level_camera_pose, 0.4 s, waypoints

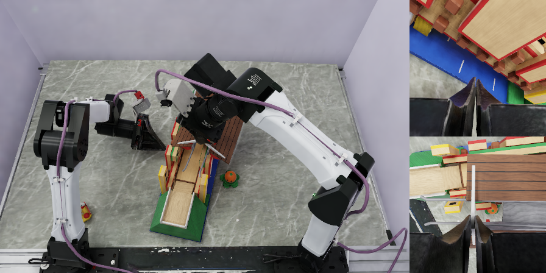R 7 694 420, -47 87 17, 33 -1 94, 4. L -104 914 526, 98 15 -9, 2 -60 -80, 0. Camera 974, 3 85 52, 100 -3 0
R502674355453587517533499594004 L474728382598515491502440420000

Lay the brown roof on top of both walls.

R493677356449585512521499598000
